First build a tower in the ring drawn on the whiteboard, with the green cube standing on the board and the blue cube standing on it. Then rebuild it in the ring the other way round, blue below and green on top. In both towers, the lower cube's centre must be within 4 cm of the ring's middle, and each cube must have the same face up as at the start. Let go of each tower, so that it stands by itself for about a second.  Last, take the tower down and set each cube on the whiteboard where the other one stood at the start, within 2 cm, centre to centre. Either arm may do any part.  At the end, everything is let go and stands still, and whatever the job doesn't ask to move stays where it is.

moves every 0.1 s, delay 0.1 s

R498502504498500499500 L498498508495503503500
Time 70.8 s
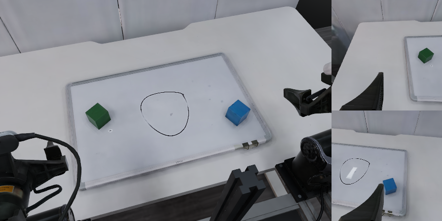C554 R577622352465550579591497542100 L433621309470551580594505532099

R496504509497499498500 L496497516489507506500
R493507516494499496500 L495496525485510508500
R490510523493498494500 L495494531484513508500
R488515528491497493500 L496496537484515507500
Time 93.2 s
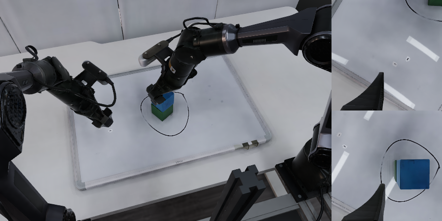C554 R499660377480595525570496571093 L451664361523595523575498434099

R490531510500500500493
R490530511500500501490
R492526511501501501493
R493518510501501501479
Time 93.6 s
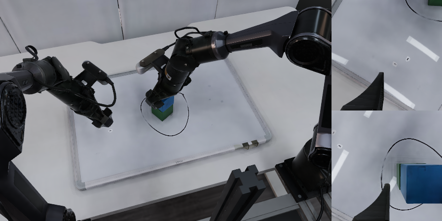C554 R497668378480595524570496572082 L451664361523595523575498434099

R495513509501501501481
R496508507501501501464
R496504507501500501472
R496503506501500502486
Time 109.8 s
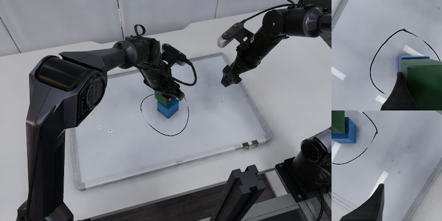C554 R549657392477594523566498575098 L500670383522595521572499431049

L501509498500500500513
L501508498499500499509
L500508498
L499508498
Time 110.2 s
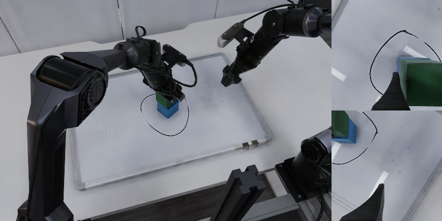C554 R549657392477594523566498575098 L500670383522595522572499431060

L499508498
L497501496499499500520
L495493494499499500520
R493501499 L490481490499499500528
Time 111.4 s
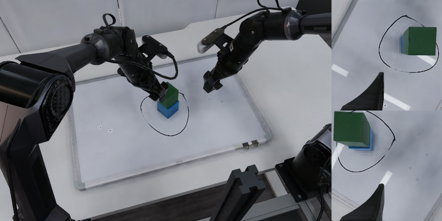C554 R533658386479595522567498575098 L484656375523595522572499430098

R452498497503502501500 L460501481
R452499496502502501500 L459501481
R455499496502502501500 L461501482
R463500496 L461501482
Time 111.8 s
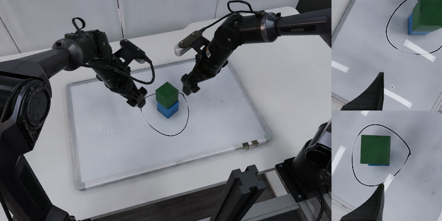C554 R518658384478595523568498573098 L471655370523595522572499431098

R470500497 L464501482
R476500497501502500500 L468501483
R482499499 L479502486
R486499500 L483503488
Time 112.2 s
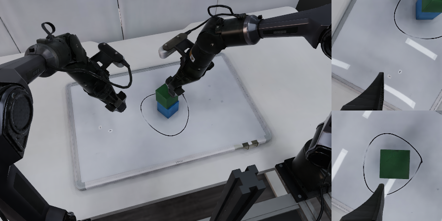C554 R510658383478595524569498572098 L459654366523595522572499431098

R487499501 L485503489
R488499500 L487503489
R489500500 L488503490
R490500501 L491503491
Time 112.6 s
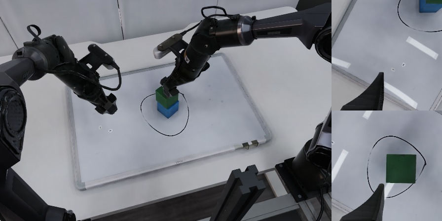C554 R508658382479595524569498572098 L455653364523595523572500430098

R492499501 L494503492
R493499502 L494503492
R493499502 L494503492
R493499501 L493503491
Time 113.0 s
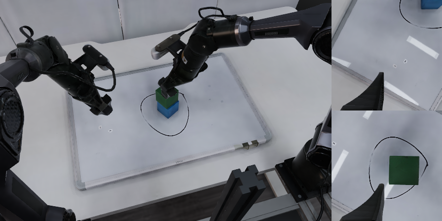C554 R507658382479595524570498572098 L452653364523595523572500430098

R493499501 L494503492
R494499501 L497504493
R495499502 L500504494
R495499502 L501504495
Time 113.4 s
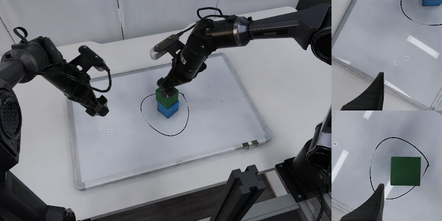C554 R506658382479595524570498572098 L451653363523595523572499430098

R495499502 L501503495
R495499502 L501503495
R495500502 L501503495
R495500502 L501504495
R497500502 L501504495
R497499502 L501503496
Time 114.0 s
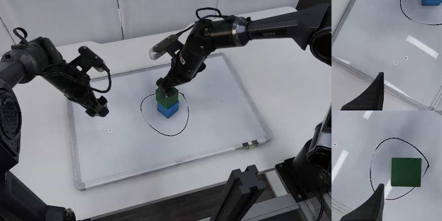C554 R506658382479595524569497572098 L451653362523595522572499430098

R497499502 L501502497
R497499502 L501502497
R497499502 L501502497
R497499502 L500502497
R497499502 L500502497
R498500501 L500502498
R498500501 L501502498
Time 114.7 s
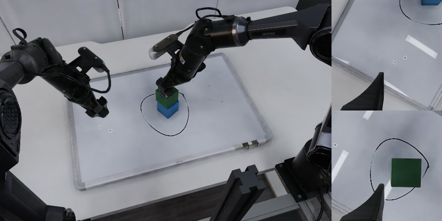C554 R506658382479595524569497572098 L451653362524595522572498430098

R498500501 L501502498
R498500501 L501502498
R498500501 L501502498
R498500501 L501502498
R498500501 L500502498
R498499501
R498499501
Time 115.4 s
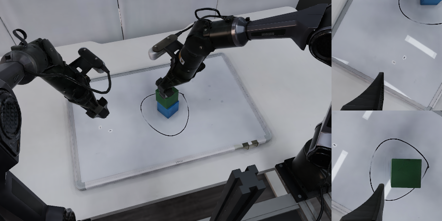C554 R505658382479595525569497572098 L451654362524595522572497430098

hold
hold
hold
R496509501500501500494
R493518503500502500494
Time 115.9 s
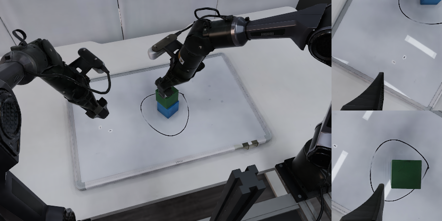C554 R505658382479595525569497572097 L451654361524595521572497431098

R489526504500503500491
R485529505501503501493
R485526505501502502490
R486522505501501502493
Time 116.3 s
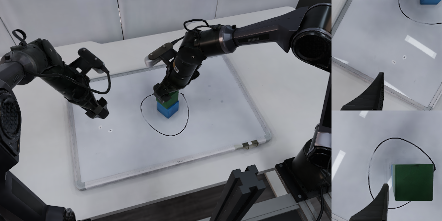C554 R502668383482595525572495569084 L451654361524595521572497431098

R489515504501500502478
R491509504501500502481
R494504502501500502464
R495500502501500503472
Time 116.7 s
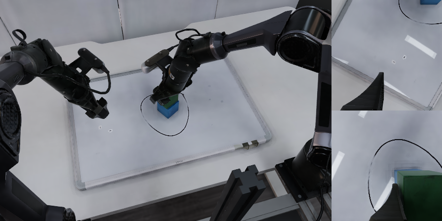C554 R500673384482595525572495569057 L451654361524595521572497431098

R496499501501500502485
R497499501500499502485
R497499501500499502485
R498491501
